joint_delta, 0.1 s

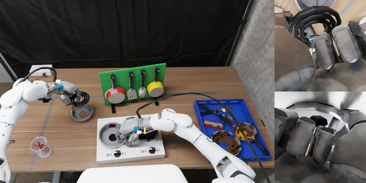R joints -31 -36 -42 -97 -36 33 37, 407 55 57, -17 18 -97, -69 -73 -1, 4, tips -56 -156 227, -53 -167 227, -30 -144 134, -9 -147 130, 10 -154 122. L joints 27 56 17 -89 25 -28 -53, 571 292 175, -12 -1 -99, 97 -20 -12, 27, tips -60 150 223, -60 188 225, -30 153 127, -9 155 123, 10 161 115. Camera -88 3 1013, 66 -3 -75, -4 -100 0

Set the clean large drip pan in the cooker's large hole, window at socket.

R497498501494499493499516t496506503i498494503m500500500 L500500500500500500500473t500500500i500500500r500500500
